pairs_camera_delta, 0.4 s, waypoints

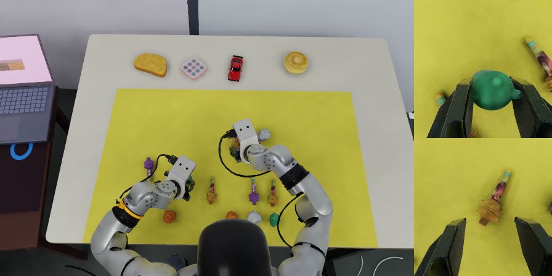R 97 26 997, -24 -16 96, 92 -34 17, 46. L -55 120 964, 35 -12 93, 83 49 -25, 29. Camera 972, 0 -43 -90

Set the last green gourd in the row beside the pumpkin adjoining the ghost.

R: position x=+0 y=+0 z=+0 grip=+1 | L: position x=+39 y=+51 z=-27 rotation rx=+2.4 ry=+6.8 rz=+8.2 grip=-29
